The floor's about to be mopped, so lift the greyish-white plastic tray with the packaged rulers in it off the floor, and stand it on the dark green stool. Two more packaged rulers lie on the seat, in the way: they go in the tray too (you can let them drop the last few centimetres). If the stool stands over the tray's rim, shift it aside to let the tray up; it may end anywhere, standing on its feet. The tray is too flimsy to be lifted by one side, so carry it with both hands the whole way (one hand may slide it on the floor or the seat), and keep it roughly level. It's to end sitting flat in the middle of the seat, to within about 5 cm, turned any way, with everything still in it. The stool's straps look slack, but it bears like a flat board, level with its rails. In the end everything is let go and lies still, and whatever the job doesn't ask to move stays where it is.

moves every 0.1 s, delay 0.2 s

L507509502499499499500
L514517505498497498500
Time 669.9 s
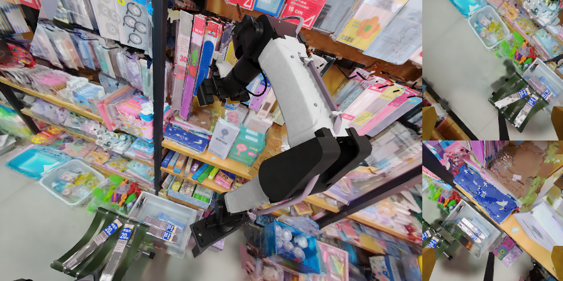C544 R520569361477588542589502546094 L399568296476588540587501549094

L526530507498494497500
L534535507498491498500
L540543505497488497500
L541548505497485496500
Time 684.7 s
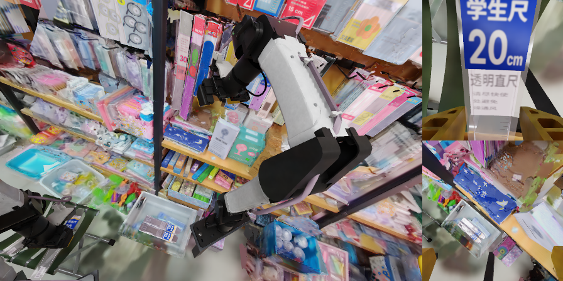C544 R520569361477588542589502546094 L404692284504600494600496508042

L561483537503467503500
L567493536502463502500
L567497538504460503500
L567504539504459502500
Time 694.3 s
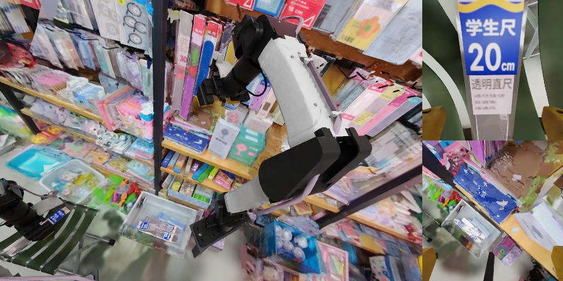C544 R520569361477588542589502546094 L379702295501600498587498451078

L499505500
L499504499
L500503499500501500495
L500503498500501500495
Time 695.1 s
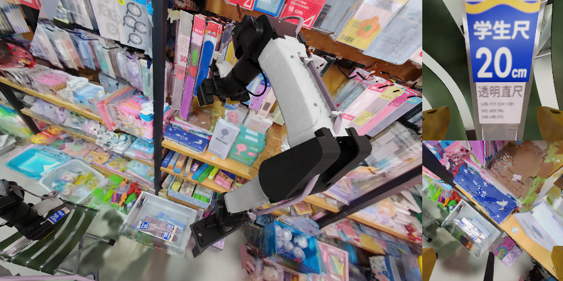C544 R520569361477588542589502546094 L377704296499600500587501451066

L505503496499500498490
L506502495499500498490
L505502496499500499490
L505502496499500499490
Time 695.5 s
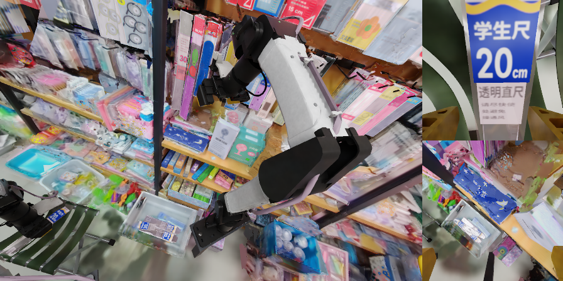C544 R520569361477588542589502546094 L377704297499600500587501451052

L505502495499500499490
L506502495498500498490
L506502495498500498490
L505502496499500499495
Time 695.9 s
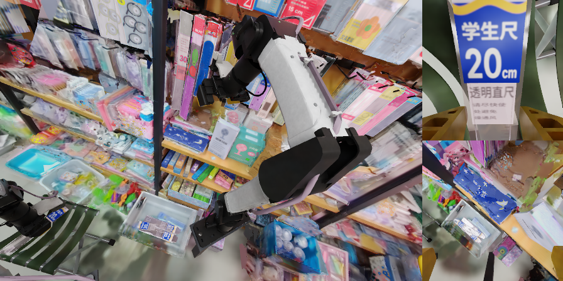C544 R520569361477588542589502546094 L377704297499600500587501451041

L505502496499500499495
R500509496499501499500 L505490496499502499495
R499518491498503499500 L503477497499505499505
R499531483497505498500 L505457499499509500500
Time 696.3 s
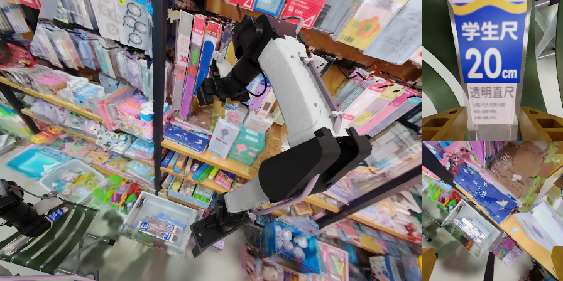C544 R520570361477588541589502546094 L377704297499600500587501451041

R499537478497508498500 L500437508502513502500
R500546473496510497492 L504433528507516508500
R501553471495512496492 L517439541510518510500
R502558469495514496493 L545460541508520508500
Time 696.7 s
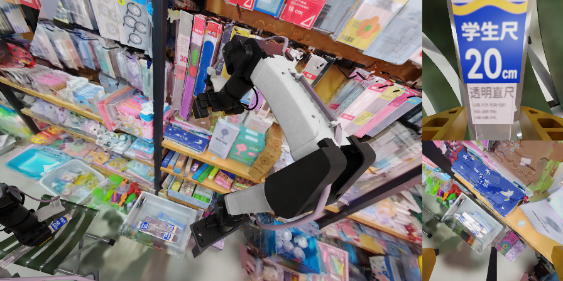C544 R519583354480590537590503543090 L386694290507599493582490443041

R503559470495515496500 L559476537506519506500
R504559471495516495494 L563482537506516505500
R504559473495516495500 L562481539507514505500
R504560474496517495494 L562481543509513505500
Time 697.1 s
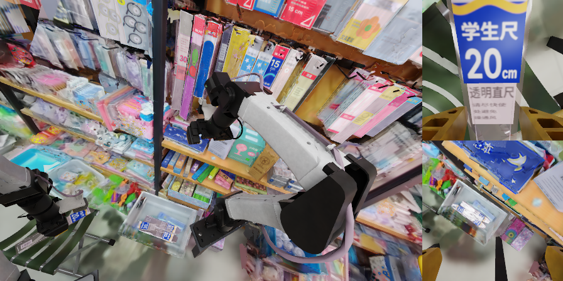C544 R518604344487594532594501535082 L408688296505599491564490424041

R505560475496517495500 L564481545510512504500
R507561477496517495495 L567486545510511503500
R507562478496517495500 L569490545510511502500
R508564478495517495494 L570501546510511502500
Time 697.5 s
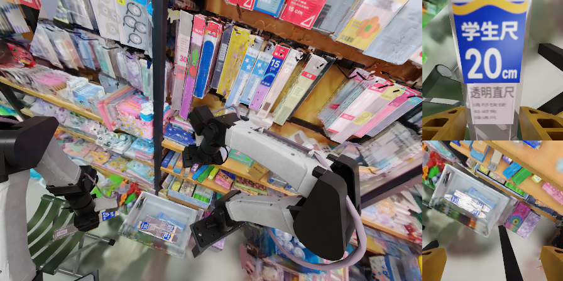C544 R517625335495596526597499524075 L432688302501599490545490411041

R509565478494516494495 L571512546510511501500
R510565478494516494494 L566529538507511500500
R511565478494515493500 L562538534506511500500
R513566479493515493495 L553548533506512499500
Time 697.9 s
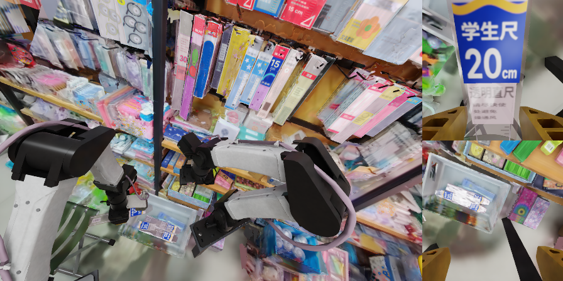C544 R517647328501598521599497512067 L455694310498600493527494404041

R515565479493515492500 L548554532507513498500
R516565479493514492494 L538560529507514498500
R517565479493514492495 L532564526506516498500
R517565480492513493494 L527566524506518498500
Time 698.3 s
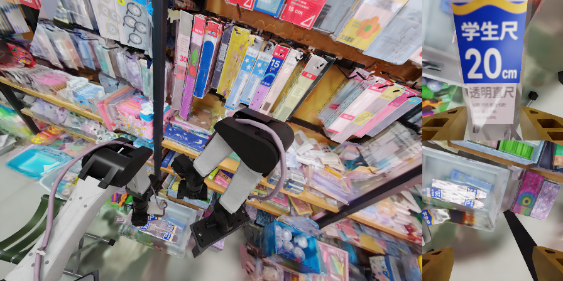C544 R518671324507599514600493499061 L468716314497600494513494401041

R516564481492513493500 L524567524506520498500
R509562487493512495495 L521565525507517497500
R505561492494512497500 L519563525507515497500
R505553493495511497500 L516552524506510498500
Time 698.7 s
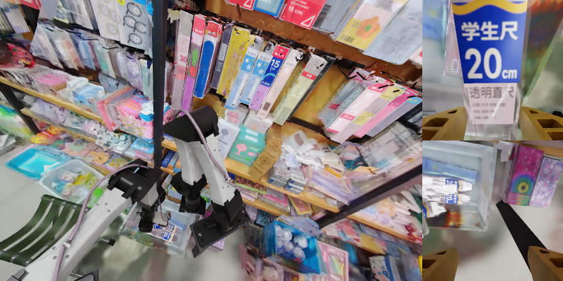C544 R524694317516599504598484489054 L472744315497600494496494400041

R505546494496510498500 L515542522506506498500
R504534496497509499500 L515524524506504498500
R504526497498508499500 L515511527507503498500
R502514499499506499500 L516499529507502498500
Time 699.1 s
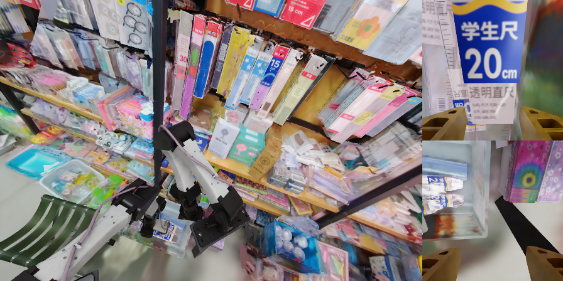C544 R525710315519598497597481482053 L472764313497600493489493401041

R501507500500504500500 L516493529507502498500
R500503501500503500500 L515490526506502498530
R502502500 L514490524506502498530
R502502500 L513490523506502499515
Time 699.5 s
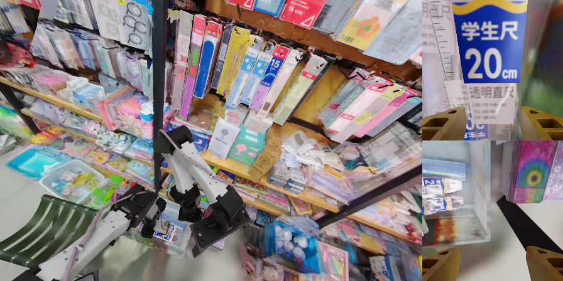C544 R525713315519598496596481480053 L473766315498600495488495401054

R502502500 L513490522505501499500
R501501499 L512490522505501499500
R501501500 L509491519505500499500
L505493514503500499500
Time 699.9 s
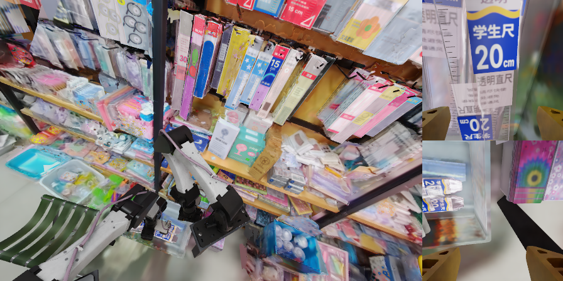C544 R525714315519598496596481479053 L475766317499600497487496401070

L504493512
L504493512
L505493513503500500500
L504494511
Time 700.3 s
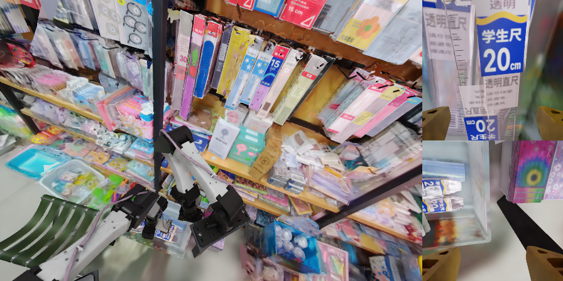C544 R525714315519598496595480478053 L475765317499600497487497401070

L502496507
L500499502
hold
L499501498
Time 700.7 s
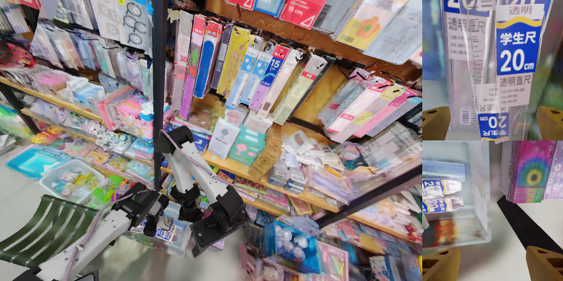C544 R525714315519598496595480478053 L476764321499600499487499401070

L499501498
L499501498
L499501498
L499501498
L499501498
L499501498
L499501498
R499508500 L491495501501489499500
R498516500 L483488504502478498500
R499528499 L475481508502467498495
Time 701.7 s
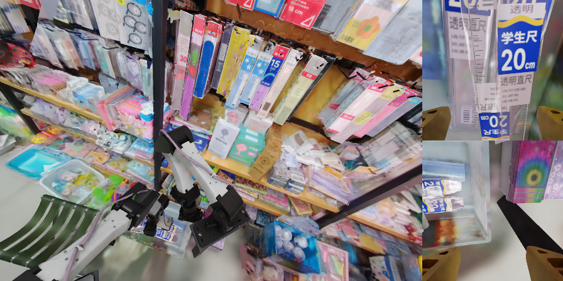C544 R525715315519598496595480478053 L476763320499600500487500401070

R498535500 L469475515503458497495
R499541499 L468473519504454496494
R499543499 L467474517504453496500
R501543498 L466477514503453496495
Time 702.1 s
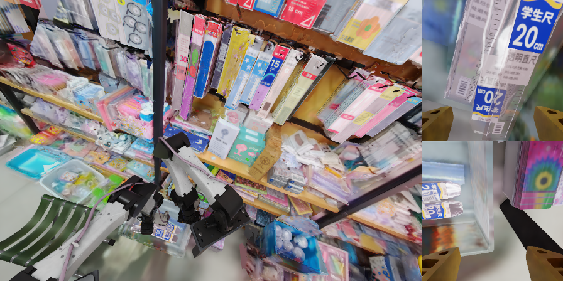C544 R525726315520598495595480478053 L468757323500600504522503403064

R502541498 L465480512503452496500
R504537498 L463483512503452496495
R505533499 L462485513504452496500
R504525500 L460490515504452496495
